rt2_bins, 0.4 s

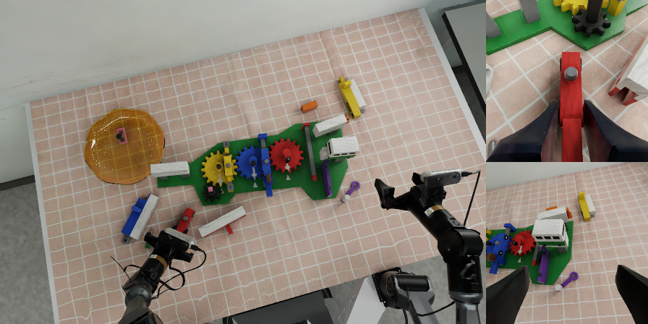R 253 -318 258, 73 2 -69, -9 -99 -13, 92. L 308 248 24, 54 -46 -71, -65 -76 0, 26. Camera 167 97 1180, 25 -7 -97, -27 -96 0

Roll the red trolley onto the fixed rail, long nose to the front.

0 128 128 128 128 128 128 26 139 130 173 133 110 128 255
